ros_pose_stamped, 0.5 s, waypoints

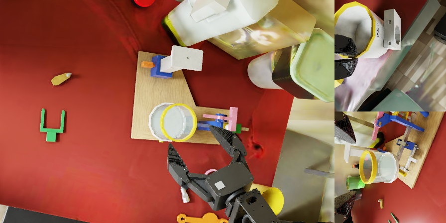R 426 28 194, 57 43 -70, -61 79 -1, 92. L 206 568 88, 21 15 -97, -58 81 0, 4. Camera 366 336 868, 12 -35 -93, 28 -89 37
right_pose: {position: {x: 0.4262, y: 0.0284, z: 0.1942}, orientation: {x: -0.297, y: 0.873, z: 0.121, w: 0.367}}
right_gripper: {position: 0.0919}
left_pose: {position: {x: 0.2060, y: 0.5677, z: 0.0882}, orientation: {x: -0.304, y: 0.944, z: 0.039, w: 0.123}}
left_gripper: {position: 0.0041}

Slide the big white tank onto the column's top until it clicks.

right_pose: {position: {x: 0.4262, y: 0.0285, z: 0.1942}, orientation: {x: -0.297, y: 0.873, z: 0.121, w: 0.367}}
right_gripper: {position: 0.0924}
left_pose: {position: {x: 0.2068, y: 0.5680, z: 0.1156}, orientation: {x: -0.304, y: 0.944, z: 0.039, w: 0.123}}
left_gripper: {position: 0.0000}
